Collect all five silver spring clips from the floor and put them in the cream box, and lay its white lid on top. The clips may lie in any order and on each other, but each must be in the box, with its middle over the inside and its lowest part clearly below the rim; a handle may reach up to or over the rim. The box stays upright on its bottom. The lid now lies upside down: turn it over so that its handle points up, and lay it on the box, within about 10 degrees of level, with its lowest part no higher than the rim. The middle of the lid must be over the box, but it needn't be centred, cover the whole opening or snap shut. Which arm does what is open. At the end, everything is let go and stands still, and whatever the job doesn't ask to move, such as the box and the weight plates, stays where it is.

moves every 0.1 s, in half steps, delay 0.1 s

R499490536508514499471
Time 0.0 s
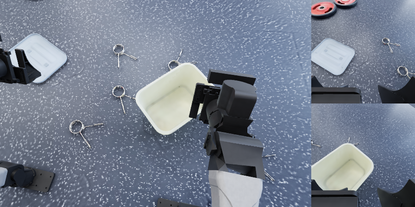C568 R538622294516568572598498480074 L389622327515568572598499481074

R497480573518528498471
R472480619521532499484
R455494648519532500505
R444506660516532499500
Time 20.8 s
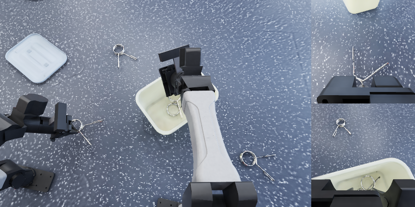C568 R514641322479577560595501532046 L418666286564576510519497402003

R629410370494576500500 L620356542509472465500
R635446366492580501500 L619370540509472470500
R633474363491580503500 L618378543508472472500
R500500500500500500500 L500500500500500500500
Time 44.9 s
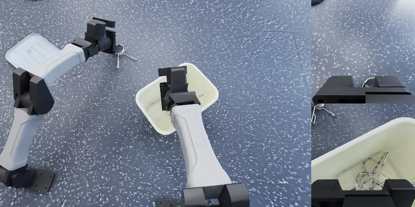C568 R511657310494586550599500511040 L445675396524562575595499470009

R525376441485516499500 L495494504502498499493
R540348451502528499500 L495492504503498501493
R576364413506542498500 L490490495497496503493
R609384383506552498500 L485488486491494505493
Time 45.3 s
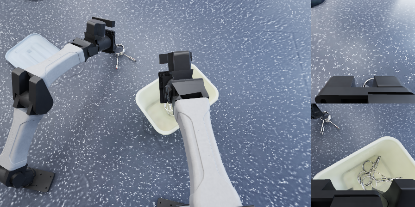C568 R512637310496584553600501506046 L445675396524562575595499470007

R633422356499560498500 L496444470495492504493
R636454347495562497500 L511398452497490503493
R631492338489560499500 L531360428501492502493
R626518335484560501500 L558334409504494501493
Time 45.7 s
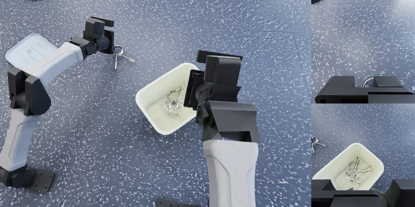C568 R532618297512576564598502478046 L443671392521565573596500472007

R624528336484560501500 L574334393506498500493
R619528340486558503500 L573350391504498501493
R613528340490558501500 L562370395506494500493
R608526344492556501500 L550380403509490501493
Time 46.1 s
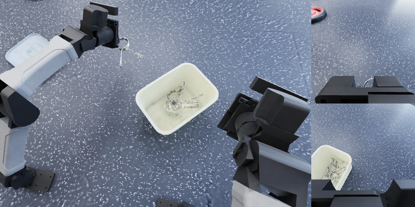C568 R556616277535574558584502446046 L458642377526559576595499468007

R591528356491552503500 L547374408516484499493
R577530371491546505500 L551358407525482494493
R550532399492534507500 L562356397530482488493
R533532417494526506500 L571362390531482485493
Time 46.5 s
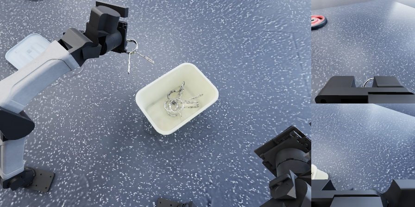C568 R576616256555572542561500420046 L469628361525555580595502469007

R516526442496514506500 L581390384530480484493
R509524453497510505500 L588422386530476484493
R499522465497506505500 L596460390530474482493
R493524473496504508500 L604478396532472477493
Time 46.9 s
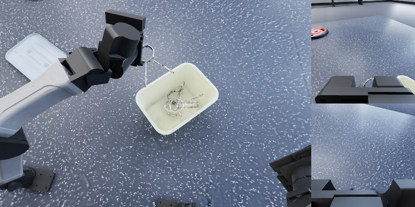C568 R582616248560572534550500413046 L486614340526542587596501471007

R487524479496500508500 L608544407521476480493
R484524482496498508500 L610618419506482487493
R482524485496498508500 L587676456490486501493
R483524487496498508500 L560700484482490508493
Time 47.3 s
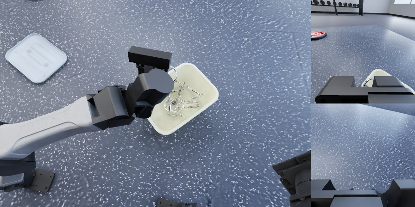C568 R583616246560572534548500413046 L503617320527533591596495473007

R483524487496498508500 L529664511482490508493
R483524487496498508500 L509622520483490506493
R483520487496498506500 L506588519486492503493
R486512490 L504586518488494508493
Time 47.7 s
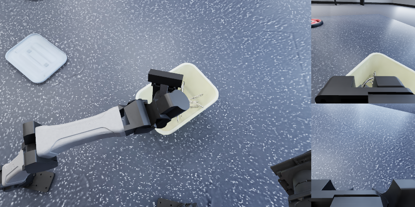C568 R582618246559573533549500413046 L509638319523540588597496476007

R489506493 L500588513489496512493
R492506496 L501586508490498514494
R494508496 L501566504492498509494
R494508496 L503550503496498506494
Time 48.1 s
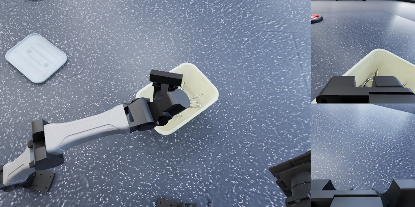C568 R582619245559573534549500413046 L509645320521544587597497478006

R495506497 L504538505
R495506497 L504538505
R497504499 L504538505
L504538505
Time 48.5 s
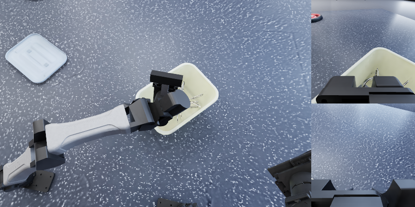C568 R581619245558574533549500413046 L509645320521545587597497478006

L504534505
L501526504
L499510503
L499496503
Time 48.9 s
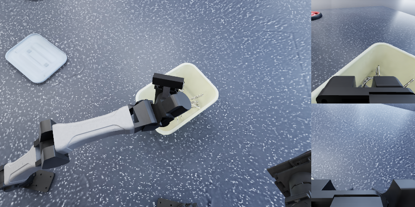C568 R581619245558575533550500413046 L509651320520546586598499478006

L499496503
hold
hold
hold
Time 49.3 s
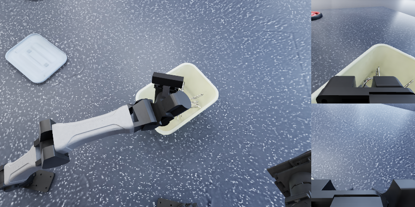C568 R581619245558575533550500413046 L509650321520546587598498479006

hold
L497484503505500503536
L494466508511498503536
L487414511523496499531
L482366510531494498509
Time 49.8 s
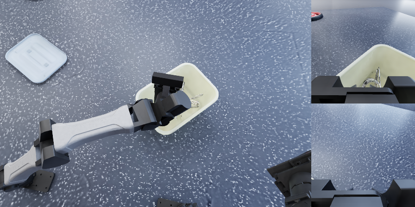C568 R581619245558575533550500413046 L509649321519545587598499479039

L460318505539488489500
L435278503542480480500
L399280496537474477500
L376304495530468477500
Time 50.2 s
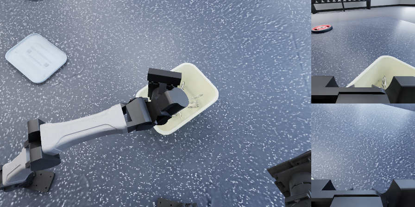C568 R581619245558575533550500413046 L503635323513533593599503485042

L355374519519466487500
L346436545508464493500
L342486576501462497500
L339508598497460499500
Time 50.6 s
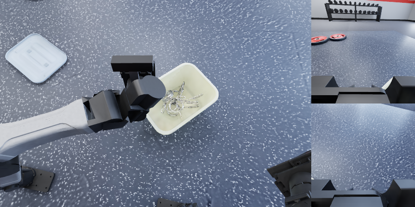C568 R581619245558575533550500413046 L483616326500525597600497500042

L339510598497462497500
L344500588498464494500
L350492580499468492500
L355488578501470491500
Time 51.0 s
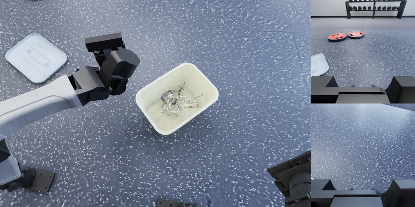C568 R581619245558575533550500413046 L457623345477528593597501524042

L355494578501470489500
L360500581501472489500
L362504580501474489500
L365510581501476491500
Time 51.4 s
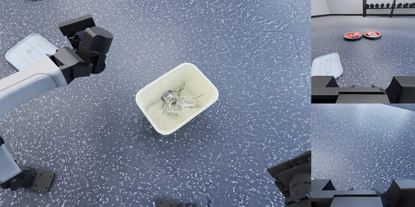C568 R581619245558575533550500413046 L432625360458530586590502544042

L367518582501476491500
L370530586498478494500
L374542589497480499500
L376548594496482501500
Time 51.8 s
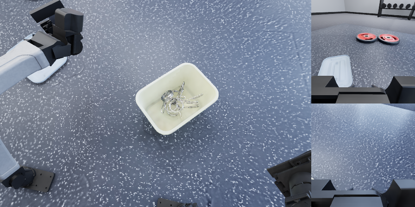C568 R581619245558575533550500413046 L406627374443531576580497560042

L377544594498482501500
L376536596502484499500
L377540594502484499500
L380552589501486497500
